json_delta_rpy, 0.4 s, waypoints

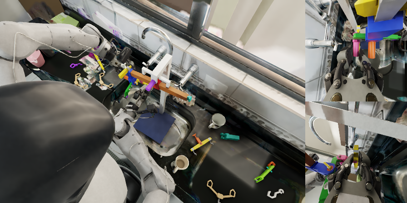R 492 139 180, 98 10 18, 19 -16 -97, 15. L 491 230 236, 25 -74 -62, -96 -10 -27, 16. Camera 149 -174 931, 35 28 -89, 62 -78 0

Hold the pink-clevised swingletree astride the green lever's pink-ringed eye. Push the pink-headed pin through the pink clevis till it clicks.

{"right": {"rotation": {"roll": 0.0, "pitch": -0.1, "yaw": 0.1}, "grip": 0.00}, "left": {"grip": 0.13}}
